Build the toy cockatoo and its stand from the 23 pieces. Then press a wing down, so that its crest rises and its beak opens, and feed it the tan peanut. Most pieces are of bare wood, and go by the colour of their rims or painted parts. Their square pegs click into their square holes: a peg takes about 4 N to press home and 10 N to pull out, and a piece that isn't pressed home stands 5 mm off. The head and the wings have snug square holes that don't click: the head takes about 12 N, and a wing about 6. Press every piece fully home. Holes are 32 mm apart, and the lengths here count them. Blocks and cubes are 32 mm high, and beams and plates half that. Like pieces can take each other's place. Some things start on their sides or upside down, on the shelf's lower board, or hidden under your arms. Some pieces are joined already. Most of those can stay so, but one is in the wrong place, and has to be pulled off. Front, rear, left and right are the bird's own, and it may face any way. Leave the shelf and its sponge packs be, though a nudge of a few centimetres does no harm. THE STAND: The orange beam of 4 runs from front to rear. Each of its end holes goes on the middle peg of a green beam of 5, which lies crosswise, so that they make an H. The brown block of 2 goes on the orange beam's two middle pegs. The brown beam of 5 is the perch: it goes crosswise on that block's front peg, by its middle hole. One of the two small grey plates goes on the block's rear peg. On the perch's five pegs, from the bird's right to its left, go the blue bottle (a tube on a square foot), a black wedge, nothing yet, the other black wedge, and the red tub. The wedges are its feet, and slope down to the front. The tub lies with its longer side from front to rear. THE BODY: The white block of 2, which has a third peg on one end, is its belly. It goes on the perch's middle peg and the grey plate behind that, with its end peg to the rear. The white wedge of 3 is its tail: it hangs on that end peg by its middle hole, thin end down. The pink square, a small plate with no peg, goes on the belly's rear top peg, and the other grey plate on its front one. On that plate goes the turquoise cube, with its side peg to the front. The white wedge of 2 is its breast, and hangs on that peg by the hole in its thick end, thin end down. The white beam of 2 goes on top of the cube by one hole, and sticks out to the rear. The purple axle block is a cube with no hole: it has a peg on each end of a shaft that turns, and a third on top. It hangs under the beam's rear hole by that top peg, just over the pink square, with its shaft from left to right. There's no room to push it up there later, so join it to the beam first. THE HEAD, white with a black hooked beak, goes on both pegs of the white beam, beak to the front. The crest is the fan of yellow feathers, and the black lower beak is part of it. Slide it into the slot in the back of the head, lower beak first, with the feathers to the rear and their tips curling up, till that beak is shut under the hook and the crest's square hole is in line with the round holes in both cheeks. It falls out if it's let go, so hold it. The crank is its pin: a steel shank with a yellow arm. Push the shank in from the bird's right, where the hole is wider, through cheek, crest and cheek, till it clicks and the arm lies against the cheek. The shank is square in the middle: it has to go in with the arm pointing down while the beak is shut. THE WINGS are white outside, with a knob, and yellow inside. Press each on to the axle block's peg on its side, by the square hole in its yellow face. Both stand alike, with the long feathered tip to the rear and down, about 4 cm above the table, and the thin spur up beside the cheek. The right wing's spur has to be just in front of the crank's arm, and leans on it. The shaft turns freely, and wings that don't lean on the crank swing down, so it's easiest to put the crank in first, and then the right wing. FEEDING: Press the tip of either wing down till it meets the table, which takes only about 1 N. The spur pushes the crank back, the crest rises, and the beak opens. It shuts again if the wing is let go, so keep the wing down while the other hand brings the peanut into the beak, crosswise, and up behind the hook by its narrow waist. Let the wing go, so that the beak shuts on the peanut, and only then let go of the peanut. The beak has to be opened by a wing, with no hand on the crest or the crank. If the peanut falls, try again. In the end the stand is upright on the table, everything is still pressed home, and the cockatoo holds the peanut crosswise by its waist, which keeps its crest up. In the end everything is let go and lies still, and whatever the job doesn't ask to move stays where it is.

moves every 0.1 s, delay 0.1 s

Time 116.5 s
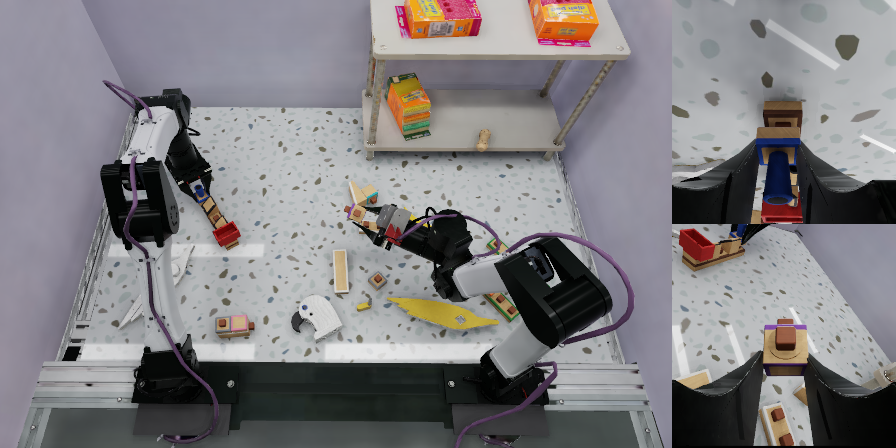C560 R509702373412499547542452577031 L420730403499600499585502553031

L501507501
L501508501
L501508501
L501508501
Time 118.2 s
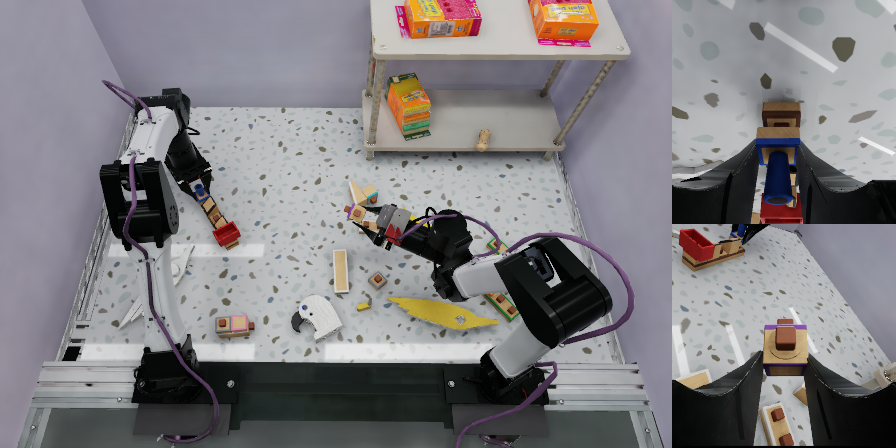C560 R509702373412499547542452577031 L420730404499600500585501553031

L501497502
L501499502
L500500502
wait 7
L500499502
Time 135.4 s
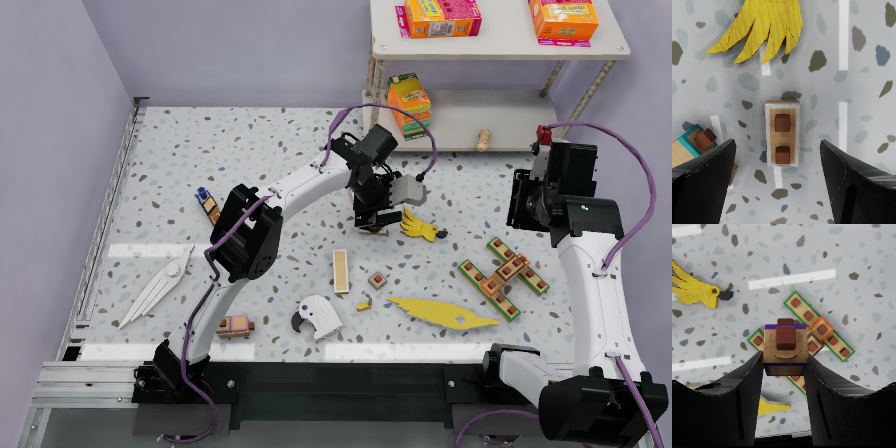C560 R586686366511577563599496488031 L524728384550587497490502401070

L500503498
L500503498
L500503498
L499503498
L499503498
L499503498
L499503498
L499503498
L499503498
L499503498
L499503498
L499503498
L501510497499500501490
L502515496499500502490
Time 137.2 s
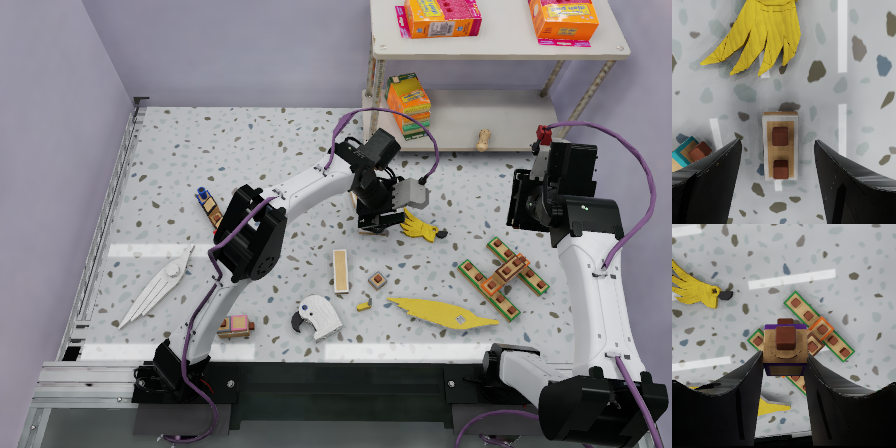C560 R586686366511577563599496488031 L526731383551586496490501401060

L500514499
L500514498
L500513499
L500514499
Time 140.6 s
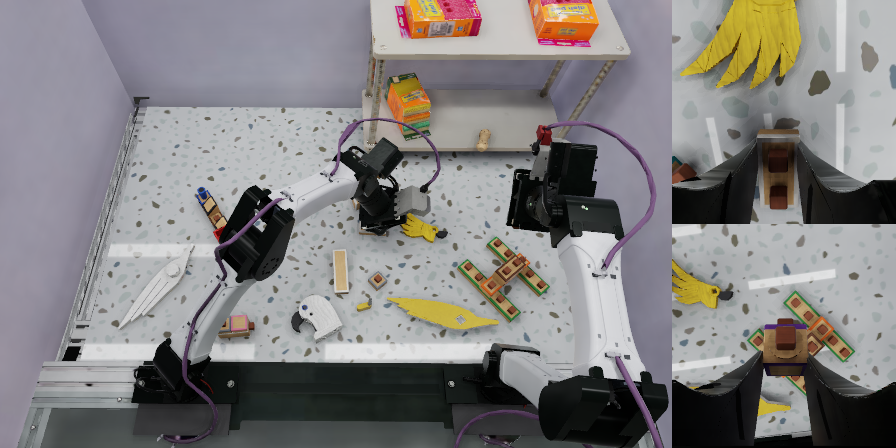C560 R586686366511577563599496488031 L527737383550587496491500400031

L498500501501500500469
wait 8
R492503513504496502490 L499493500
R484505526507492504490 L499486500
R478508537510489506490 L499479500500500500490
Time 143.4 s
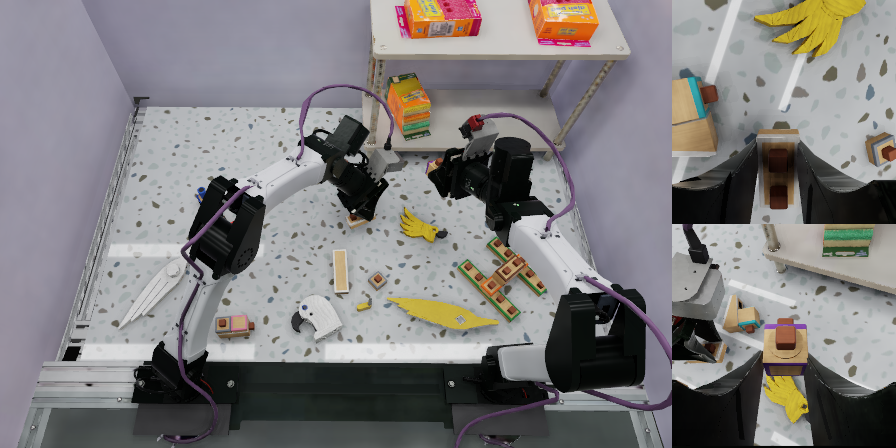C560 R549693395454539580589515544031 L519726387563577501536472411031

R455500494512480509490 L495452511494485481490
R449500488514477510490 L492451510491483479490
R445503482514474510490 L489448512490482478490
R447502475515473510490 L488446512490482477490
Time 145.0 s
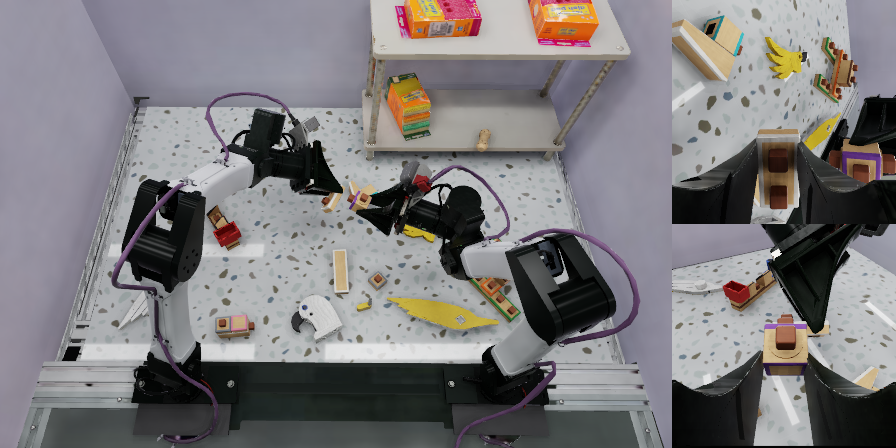C560 R510695375408497539539501592031 L500706391587547518550418472031

R483499493500495501490 L482450493491494479490
R489498497 L488457494496497484490
R491497499 L492461494498498486490
R492499499 L494463493499499487490
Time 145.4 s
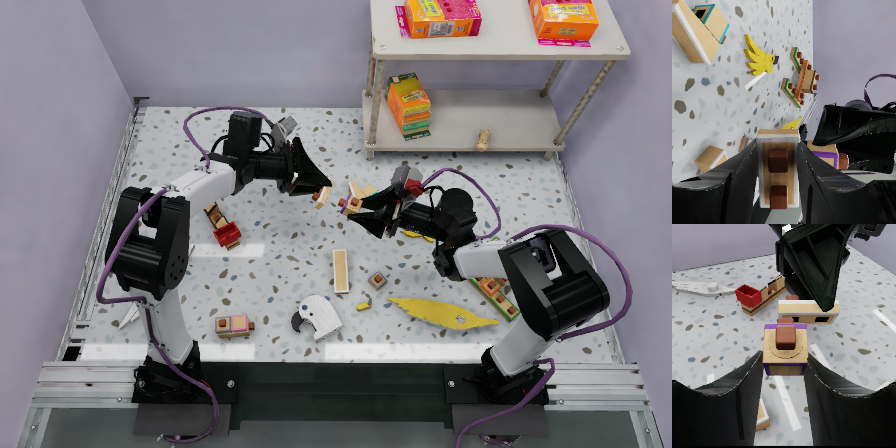C560 R506695373406495535535500594031 L495700390590538521540409489031

R493501499 L498467491500500488490
R494502499 L500469492501500490490
R495502499 L503470494504500491490
R496502499 L505473494505501493490
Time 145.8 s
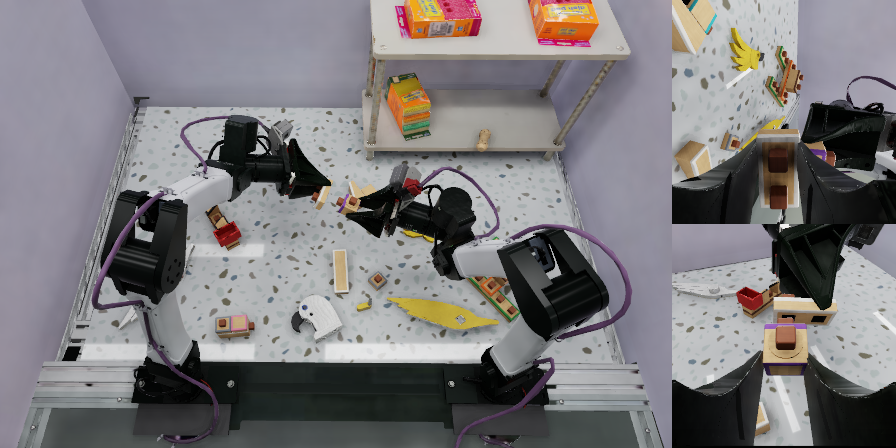C560 R505694373406495534534499594031 L495698389592533521535406497031

R496502499 L505474494507501494490
R496502499 L506475495507502495490
R496502499 L506476495508502495490
R496502499 L505477496508502496490
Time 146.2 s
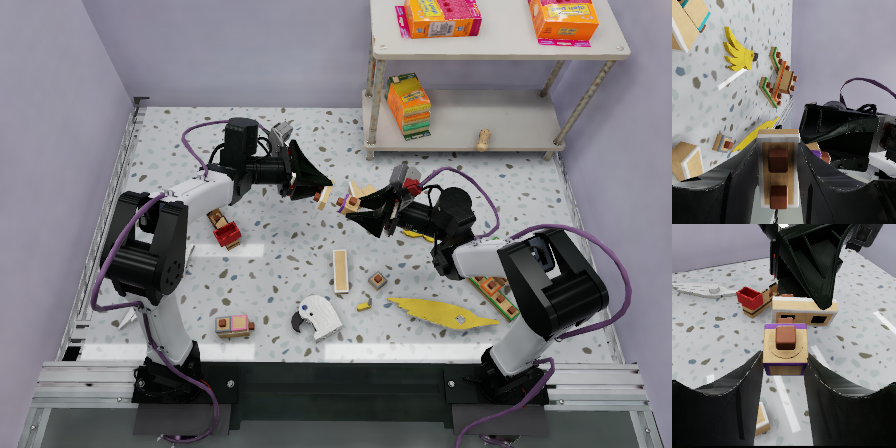C560 R505694373406495534534499594031 L496698388592531522532405499031

R496502499 L503478497508502496490
R498502500 L501478497508502497490
R499502500 L501479497508501497490
L500479497508501497490
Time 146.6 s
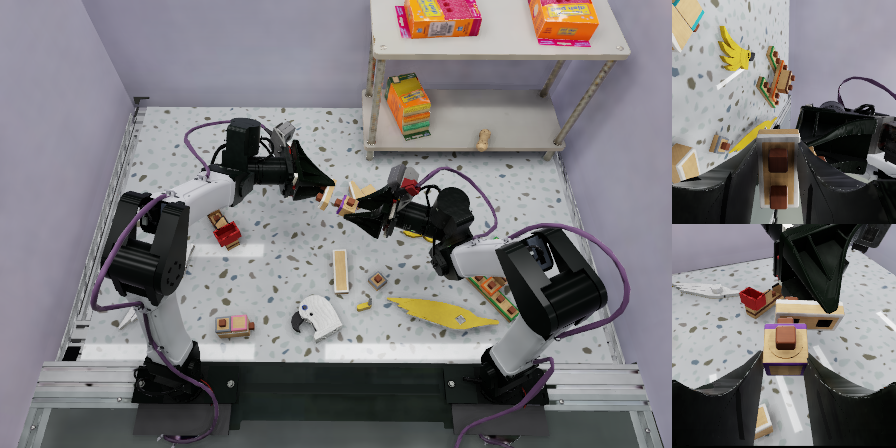C560 R504694372406495533533500594031 L497697388593531522531405499031

L500479497508501497490
L500478498508501497490
L500477499508501497490
L500477498508501497490
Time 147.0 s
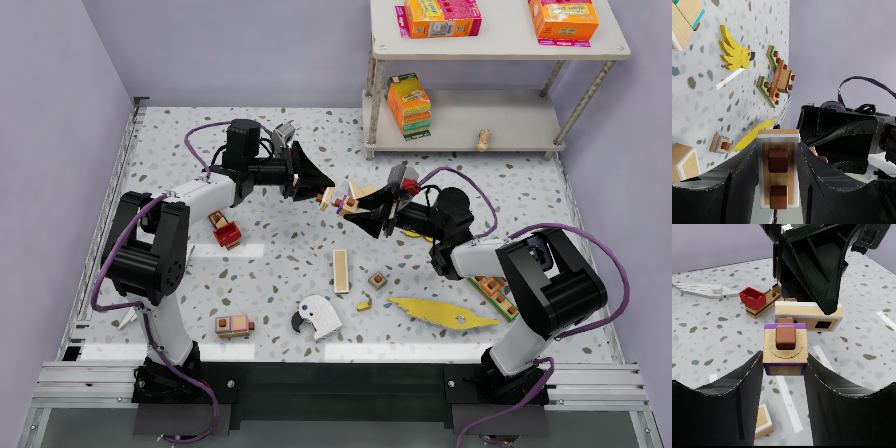C560 R504694372406495533533500594031 L497698388593530522531405499031

L500478498508501497490
L500478498508501497490
L500478498508502497490
L500478498508502497490
L500478498508502497490
L500478498508501497490
L500478498508502497490
L500478498508502497490
L500478498508502497490
L500478498508502497490
L500478498508502497490
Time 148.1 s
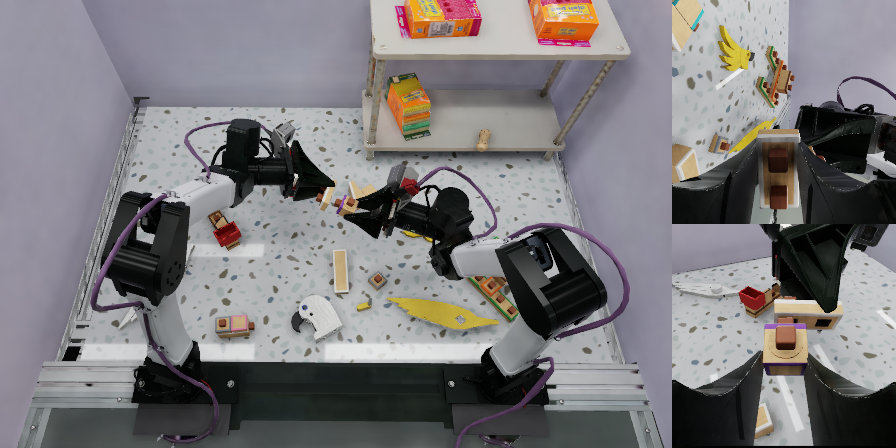C560 R504695373406495533533501594031 L497697388593530522531405499031

L500478498508502497490
L500478498508502497490
L500479498507501498490
L500483498506501498490
L500490499504501499490
L500497500
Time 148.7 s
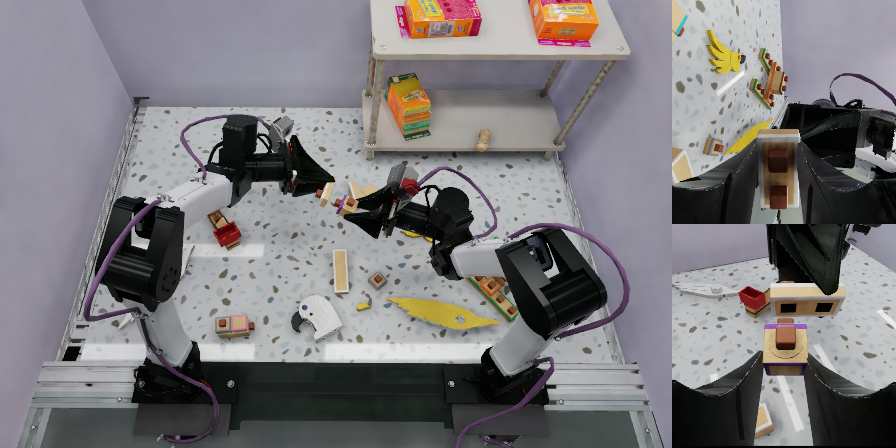C560 R504695373406495533533501594031 L497692387593527523530405494031

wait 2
L502501498500502499490
L504501496499503499490
L506502496499503499490
L507503496
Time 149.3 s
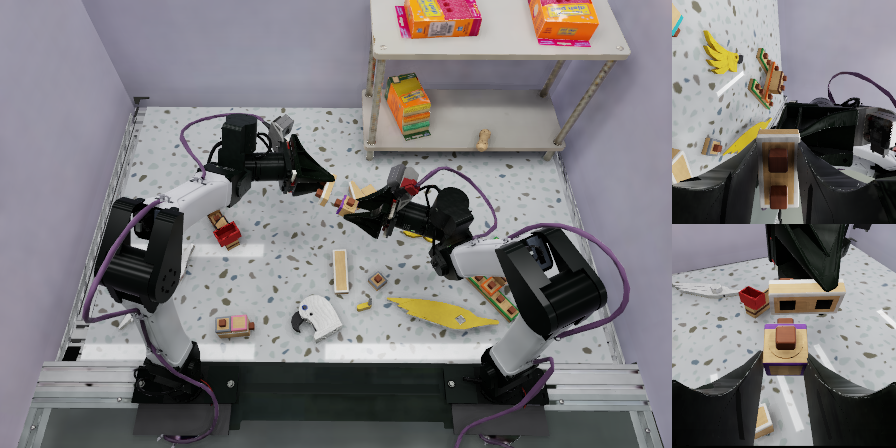C560 R504695373406495533533501594031 L497692387594527523529405493031

L507504497
L507504498
L506505499
L506507499
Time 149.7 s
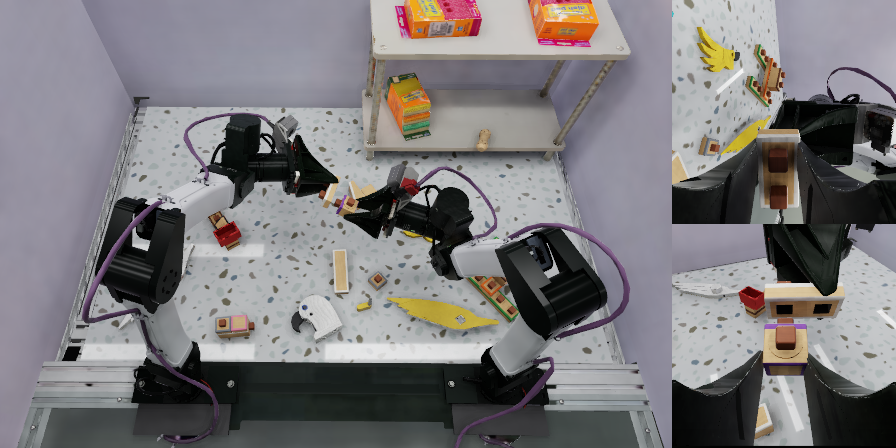C560 R504695373406495533533501594031 L499691386594526521528404491031

L504507500
L503508500
L502508501497499500490
L501509501497499500490
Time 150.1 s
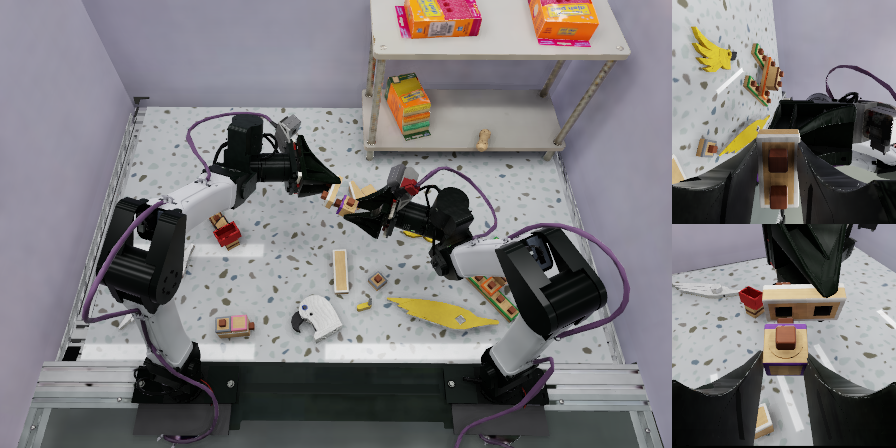C560 R504695373406495533533501594031 L500691385595525521528404490031

L501509501497499501490
L501510501496499501490
L501511500496499501490
L501510500496499501490
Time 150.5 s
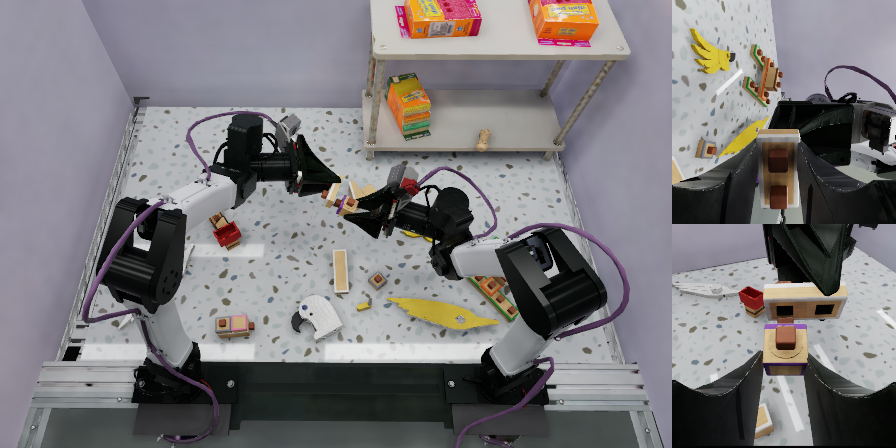C560 R504695373406495533533501594031 L500690385595525521527404490031

L500510500496499501490
L500510500496499501490
L500511501496499501490
L500511501496499501490
L500511500496499501490
L500511501496499501490
L500510500496499501490
L500511500496499501490
L500511501496499501490
L500510500496499501490
L500511500496499501490
L500510500496499501490
L500510500496499501490
L500511501496499501490
L500510501496499501490
L500510500496499501490
L500510501496499501490
L500510501496499501490
L500510501496499501490
L500510501496499501490
L501510500496499501490
L500510501496499501490
L499513501497499501490
L498515501497499501490
L499513501497499501490
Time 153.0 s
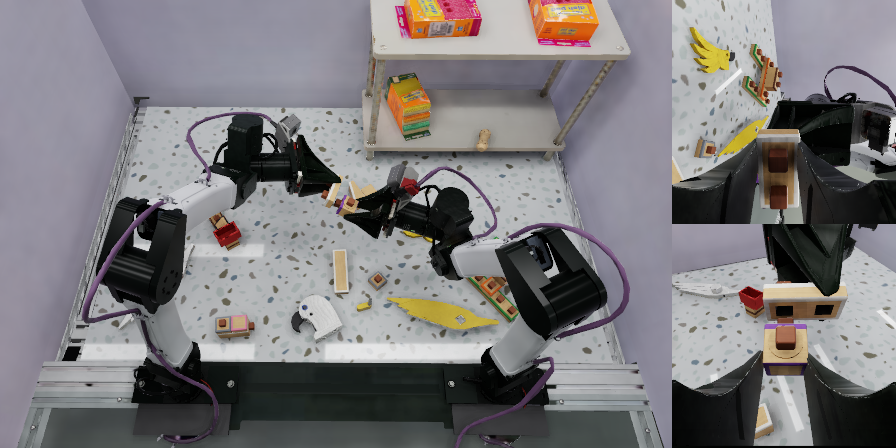C560 R504695373406495533533501594031 L500691385595525521527404490031

L500510502
L501507502
L501506502
L501506502
L501506502
L501506502
L501506502
L501506502
L501506502
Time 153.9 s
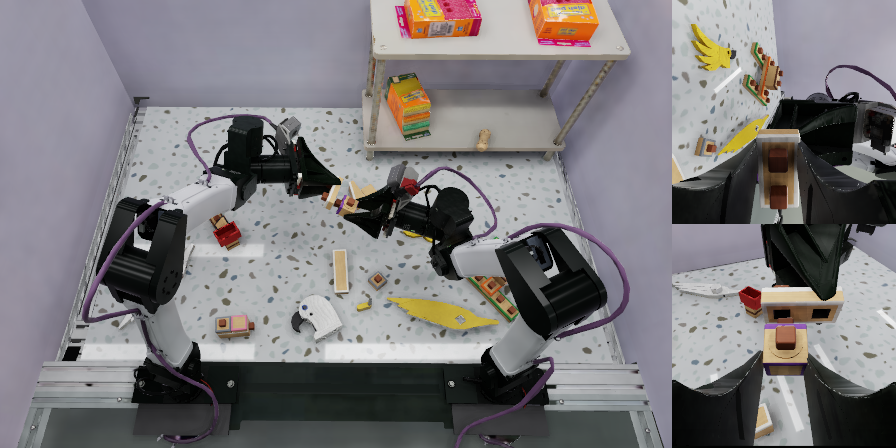C560 R504695373406495533533501594031 L500691385595525520527404491031

L501506503
L500504502
L500502502
hold
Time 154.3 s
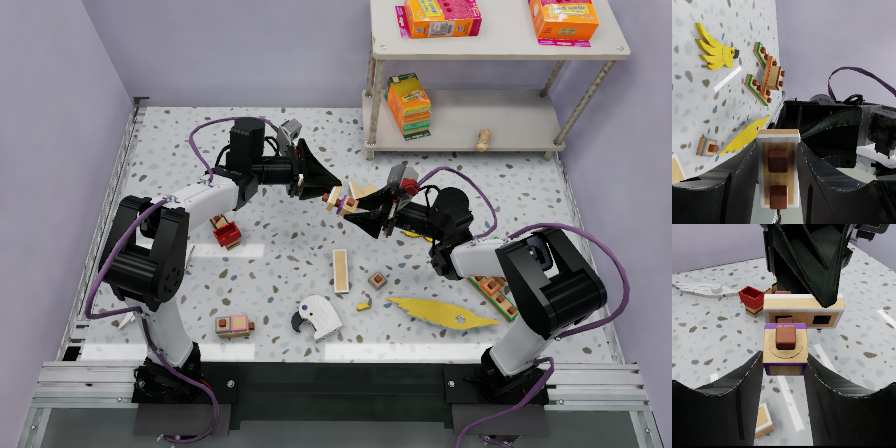C560 R504695373406495533533501594031 L500693385594526520528404493031

hold
L501501501
L503502500
L505502500
L506502498
L506502498
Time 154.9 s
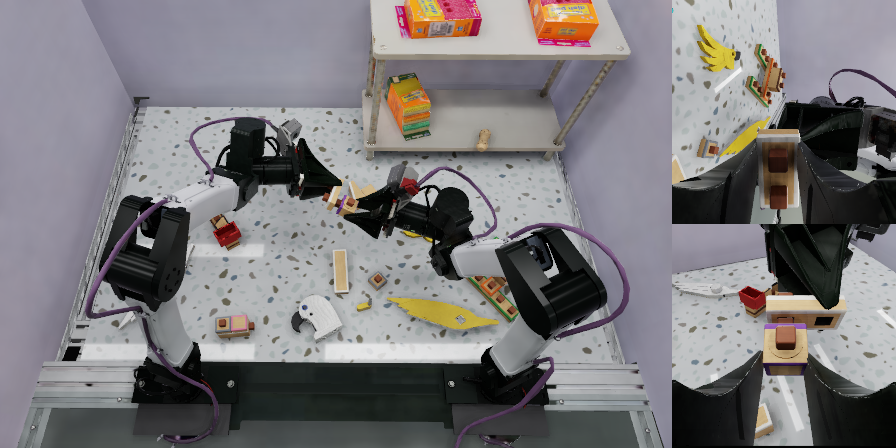C560 R504695373406495533533501594031 L501693385594526521528404494031

L503501499
hold
hold
hold
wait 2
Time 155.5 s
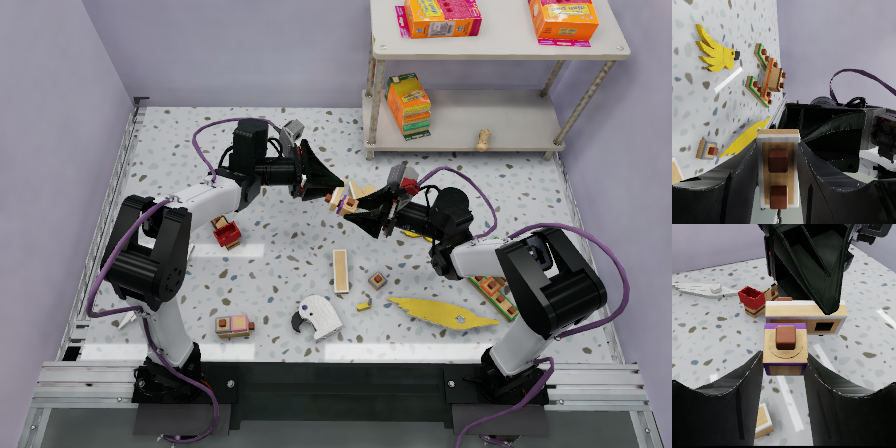C560 R504695373406495534534501594031 L502694385594526521528404493031

R498493500502500501490 L508504493498503500490
R495487499504499502490 L515508487496506500490
R493481499507498503490 L518511481496506500490
R491474499509498504490 L519513476495505501490
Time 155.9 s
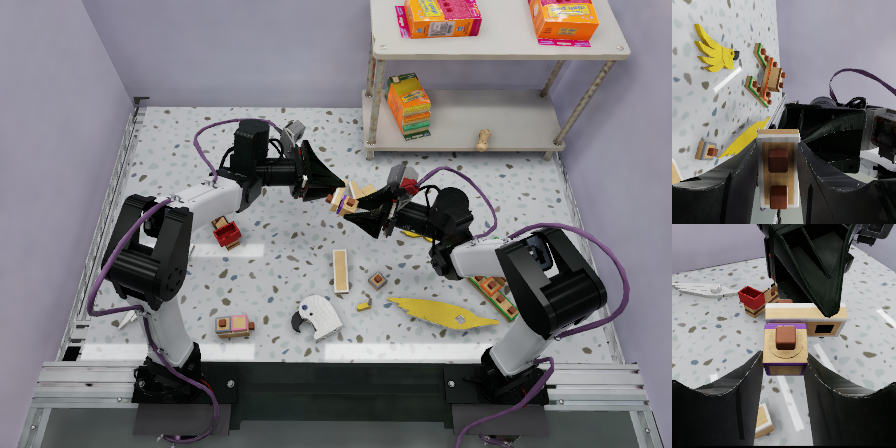C560 R504695373406496534534501594031 L503694385594526520528404494031

R490470498511498505490 L518511474496506504490
R489466498513498506490 L520510472497509508490
R489464499513498507490 L521508473496513507490
R489463498514497507490 L522508474495516505490
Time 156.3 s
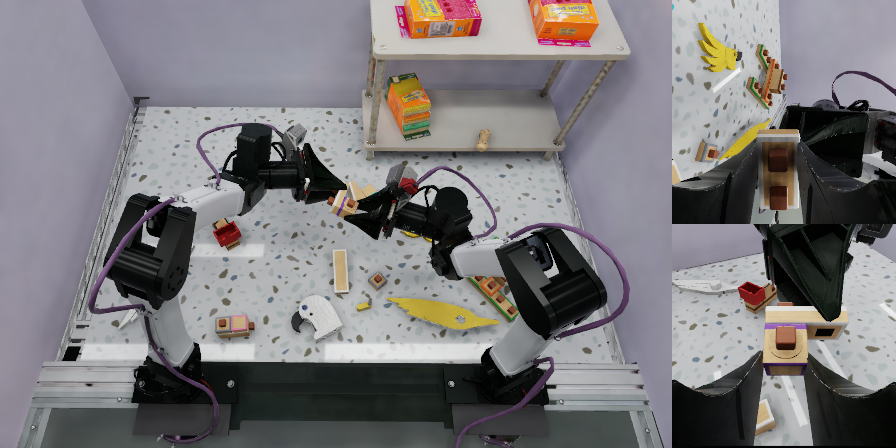C560 R505696373406498534534503594031 L503696385594527521529404495031

R488462498514497507490 L520508473494514500490
R488464497514497507490 L519510472492511495490
R488464495514495507490 L517509470493510497490
R488463495514495507490 L517508469495509500490
